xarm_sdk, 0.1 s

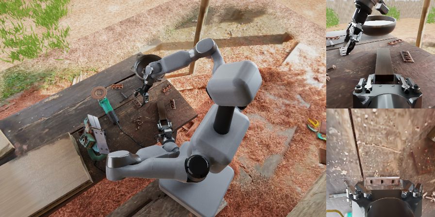R 584 -75 10, 19 50 -84, -94 35 -1, 87. L 355 -62 12, 63 -67 -40, -73 -68 0, 46. Camera 2 469 1228, 28 -43 -86, -83 -56 1
right.set_servo_cartesian([584.0, -75.3, 10.0, -179.7, 32.3, -110.0])
right.set_gripper_position(846)
left.set_servo_cartesian([354.6, -61.5, 12.4, -179.6, -66.2, -47.3])
left.set_gripper_position(446)

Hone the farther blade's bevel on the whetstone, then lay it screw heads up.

right.set_servo_cartesian([584.5, -76.0, 9.4, -179.7, 32.3, -110.2])
right.set_gripper_position(824)
left.set_servo_cartesian([354.7, -61.4, 12.4, -179.6, -66.2, -47.3])
left.set_gripper_position(6)
